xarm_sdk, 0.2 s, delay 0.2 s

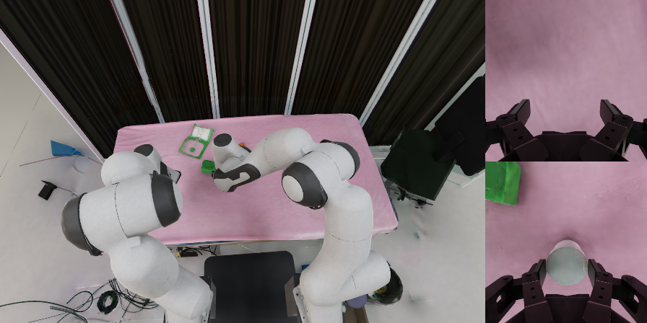R 471 97 63, 0 -1 -100, -1 -100 1, 51. L 404 363 103, 1 0 -100, -94 35 -1, 85. Camera -115 37 1153, 54 -1 -84, -3 -100 -1
right.set_servo_cartesian([470.6, 96.9, 62.7, 179.6, 0.1, -0.8])
right.set_gripper_position(511)
left.set_servo_cartesian([404.3, 363.1, 103.1, -179.6, -0.1, -110.2])
left.set_gripper_position(846)

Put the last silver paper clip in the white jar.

right.set_servo_cartesian([469.8, 97.0, 57.7, 179.7, 0.1, -0.8])
right.set_gripper_position(849)
left.set_servo_cartesian([404.2, 363.3, 103.1, -179.6, -0.1, -110.2])
left.set_gripper_position(848)
